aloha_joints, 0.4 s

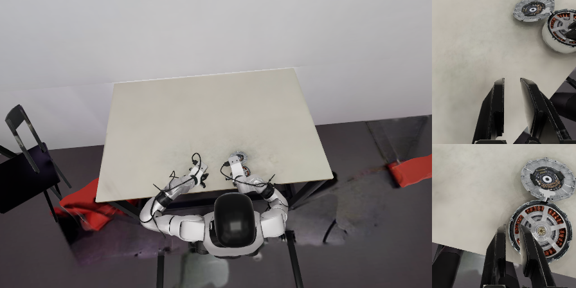R joints -34 -26 31 -25 105 56 -84, 281 -39 64, 62 17 -77, 26 -96 0, 16. L joints -28 68 -26 -32 -78 51 8, 282 96 86, 54 -50 -68, -68 -74 1, 18. Camera -123 45 1114, 48 0 -88, -5 -100 -2
[-0.492, 1.181, -0.456, -0.553, -1.366, 0.890, 0.140, 0.21, -0.585, -0.462, 0.533, -0.433, 1.838, 0.983, -1.470, 0.19]

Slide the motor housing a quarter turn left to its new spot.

[-0.491, 1.179, -0.454, -0.553, -1.365, 0.891, 0.140, 0.22, -0.563, -0.458, 0.570, -0.423, 1.762, 0.967, -1.402, 0.19]
